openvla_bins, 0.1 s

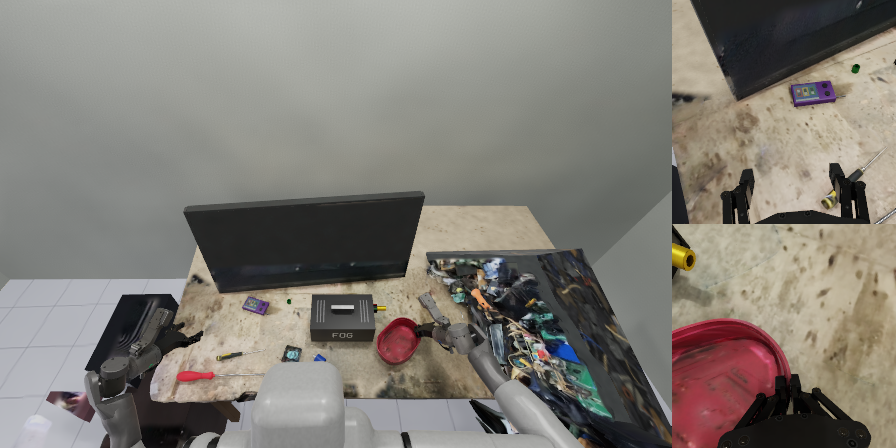R 314 399 1146, -27 20 94, 90 -31 32, 5. L -485 353 995, 31 -14 94, 93 26 -27, 72. Camera 1149, 1 -70 -72

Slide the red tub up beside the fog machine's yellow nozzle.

124 122 134 128 120 119 0 128 128 128 128 128 128 255
